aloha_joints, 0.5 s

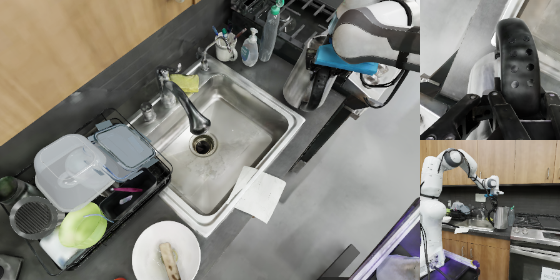R joints -14 7 -3 -111 1 120 38, 568 -164 339, 1 0 -100, 82 57 1, 37. Camera 371 430 977, 34 -29 -89, -64 -77 1
[-0.237, 0.123, -0.047, -1.940, 0.009, 2.095, 0.668, 0.41]

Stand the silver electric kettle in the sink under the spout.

[-0.185, 0.109, 0.026, -1.918, 0.020, 2.057, 0.351, 0.00]
